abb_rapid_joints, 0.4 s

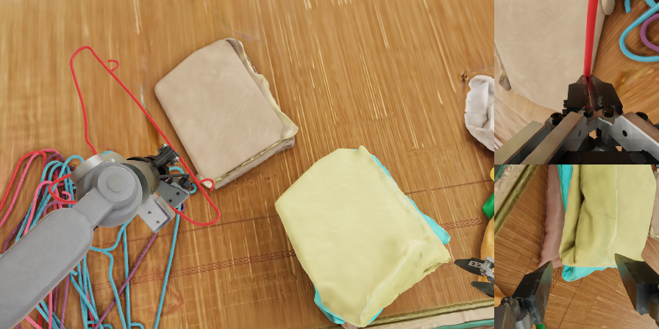R joints -98 -21 -15 112 -28 -3 32, 231 -360 181, 44 44 -78, 56 55 62, 59. L joints 25 -52 37 -85 58 -8 37, 548 109 99, 49 -31 -81, -38 77 -52, 4. Camera 118 33 1158, 35 -5 -94, -14 -99 0
T_ROB_R: MoveAbsJ [-98.2,-20.6,-14.7,112.4,-28.4,-3.0,32.1], vmax, fine, tool0;
T_ROB_R: g_MoveTo 59.1;
T_ROB_L: MoveAbsJ [24.6,-51.8,37.4,-85.5,58.3,-7.7,37.4], vmax, fine, tool0;
T_ROB_L: g_MoveTo 4.5;

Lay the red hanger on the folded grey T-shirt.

T_ROB_R: g_MoveTo 59.9;
T_ROB_L: MoveAbsJ [21.3,-60.9,36.3,-74.9,58.6,-13.6,36.1], vmax, fine, tool0;
T_ROB_L: g_MoveTo 0.0;
